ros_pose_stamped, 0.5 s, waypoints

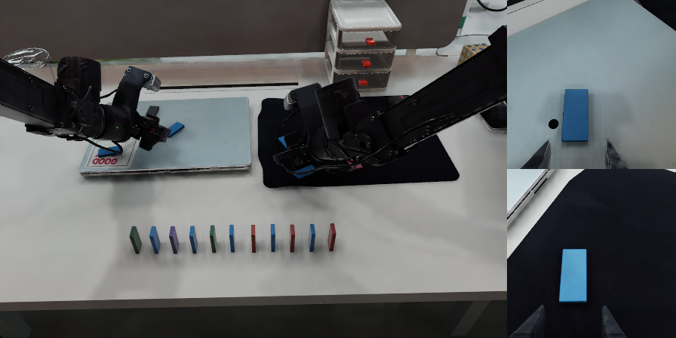R 494 -74 31, 74 30 -60, 38 -92 0, 36. L 539 198 54, 62 -51 -60, -61 -79 4, 36. Camera -100 35 520, 74 -2 -68, -5 -100 -3
right_pose: {position: {x: 0.4936, y: -0.0738, z: 0.0315}, orientation: {x: -0.878, y: -0.174, z: -0.437, w: 0.086}}
right_gripper: {position: 0.0364}
left_pose: {position: {x: 0.5387, y: 0.1985, z: 0.0538}, orientation: {x: 0.848, y: -0.283, z: 0.418, w: 0.161}}
left_gripper: {position: 0.0364}

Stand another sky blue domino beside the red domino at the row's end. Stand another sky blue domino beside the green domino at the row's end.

right_pose: {position: {x: 0.4966, y: -0.0739, z: 0.0353}, orientation: {x: -0.874, y: -0.176, z: -0.444, w: 0.088}}
right_gripper: {position: 0.0374}
left_pose: {position: {x: 0.5426, y: 0.1989, z: 0.0588}, orientation: {x: 0.843, y: -0.287, z: 0.428, w: 0.154}}
left_gripper: {position: 0.0372}
